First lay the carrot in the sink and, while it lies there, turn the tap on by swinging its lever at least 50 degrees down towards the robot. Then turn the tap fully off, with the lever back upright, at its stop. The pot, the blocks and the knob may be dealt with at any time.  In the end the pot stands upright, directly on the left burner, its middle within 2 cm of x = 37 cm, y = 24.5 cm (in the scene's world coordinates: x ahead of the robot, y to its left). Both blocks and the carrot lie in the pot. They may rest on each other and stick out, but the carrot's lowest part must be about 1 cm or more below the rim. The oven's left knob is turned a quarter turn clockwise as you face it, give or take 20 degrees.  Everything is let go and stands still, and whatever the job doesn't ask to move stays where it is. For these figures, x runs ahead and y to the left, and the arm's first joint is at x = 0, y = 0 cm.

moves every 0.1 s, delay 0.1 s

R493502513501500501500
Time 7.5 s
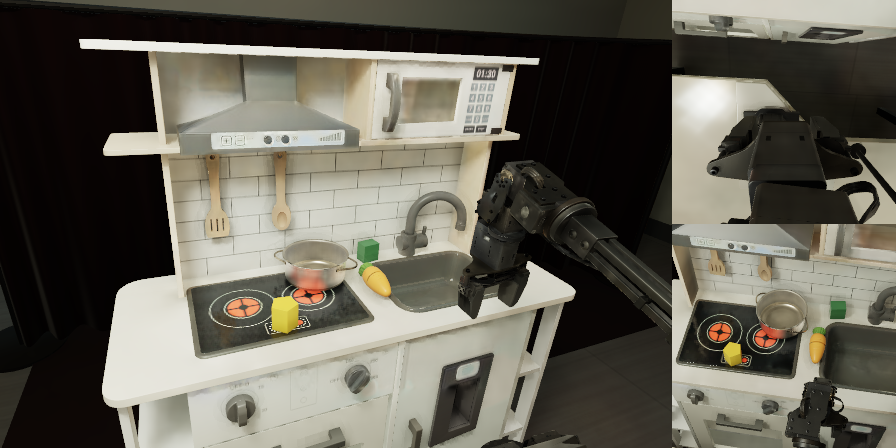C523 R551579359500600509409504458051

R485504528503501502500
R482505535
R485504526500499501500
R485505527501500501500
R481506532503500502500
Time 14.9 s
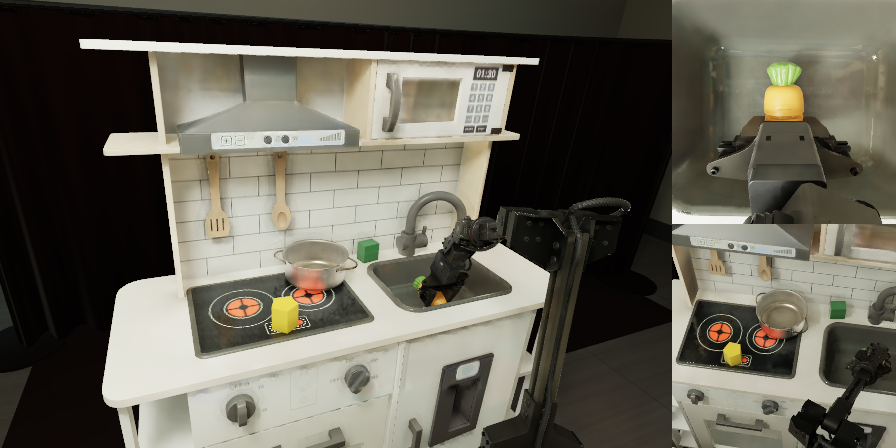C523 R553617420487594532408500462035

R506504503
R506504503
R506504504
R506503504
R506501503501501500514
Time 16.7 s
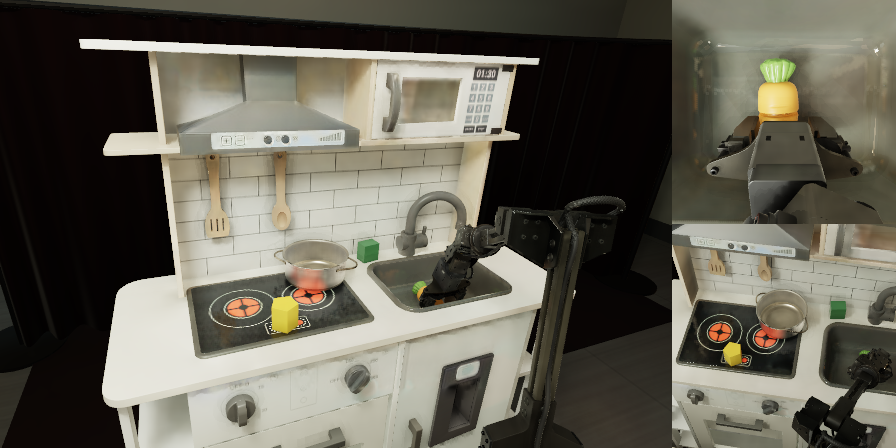C523 R554620420487594532407500462047

R502458507507500502500
R502461514516500504500
R504468517517501505500
R504470520517501506500
R504472523518501506473
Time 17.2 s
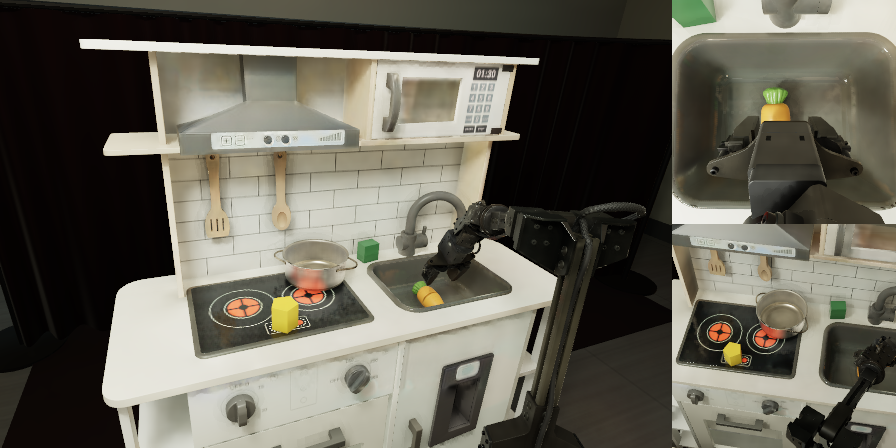C523 R554605425481587546407499463047

R504474524518501505473
R504476525517501505484
R503479526516501505500
R502484525515501505500
R500491522512501504500
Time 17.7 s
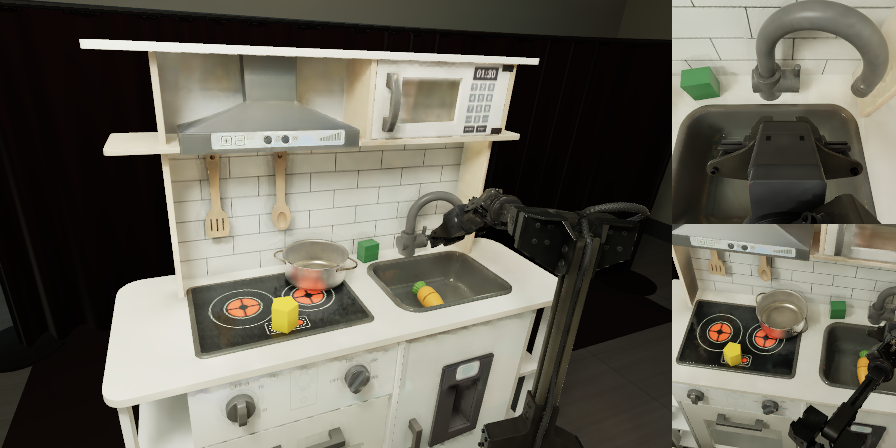C523 R555592438473565571407500464021

R500494518509501503500
R500497511505500502500
R499499509504499502500
R498500510505500501500
R498500510505500501500
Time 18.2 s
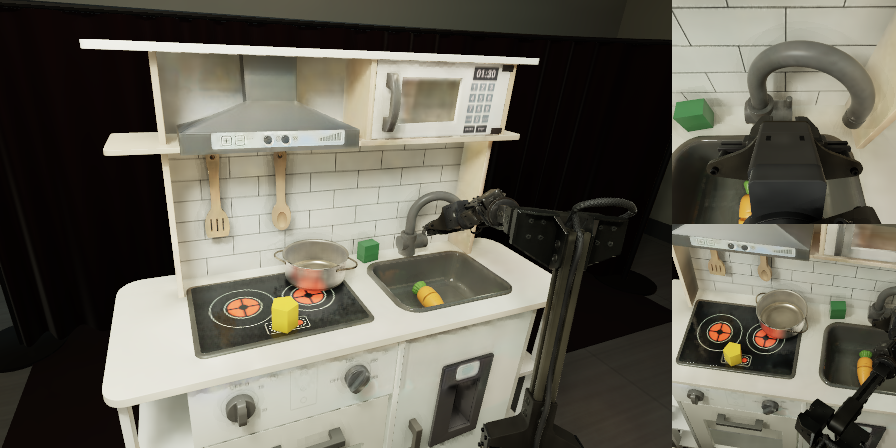C523 R555590445470554579406500465021

R498500509504500501500
R497500508504500501500
R496500508504499501500
R496500508504499501500
R496500506503499501500
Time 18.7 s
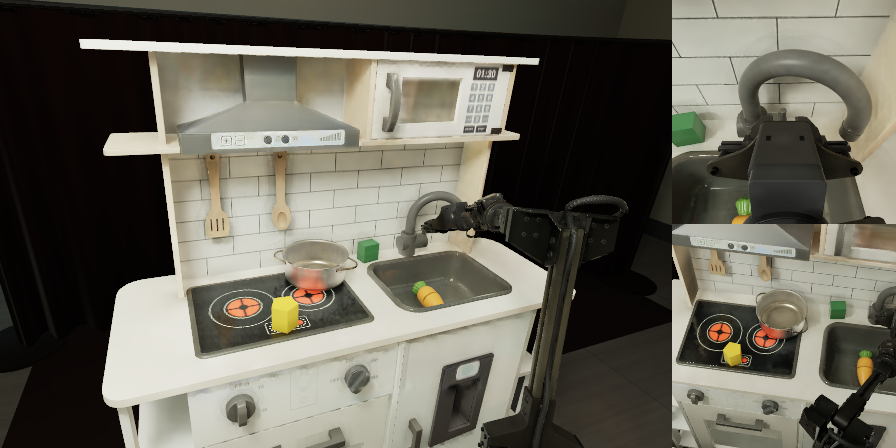C523 R555590450470547583406500466021

R496500503
R497499501
R497498501
R497498501
R497497501
